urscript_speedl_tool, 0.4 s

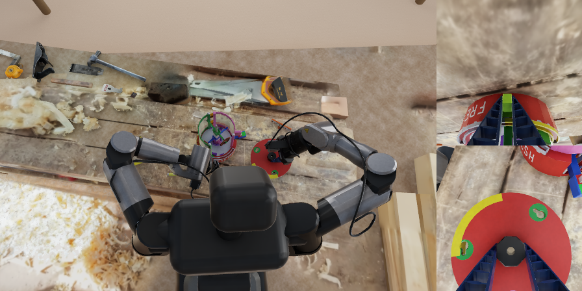R 248 1210 334, -45 89 -11, -15 4 99, 37. L -37 1236 316, 10 97 24, -93 0 37, 12. Camera 1271, 1 95 30, 100 -1 0

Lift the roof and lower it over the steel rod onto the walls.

speedl(in_tool([0.009, -0.001, -0.022, 0.00, 0.00, 0.00]), a=5) # right
rq_move(255) # right
speedl(in_tool([0.000, 0.000, 0.000, 0.00, 0.00, 0.00]), a=5) # left
rq_move(255) # left
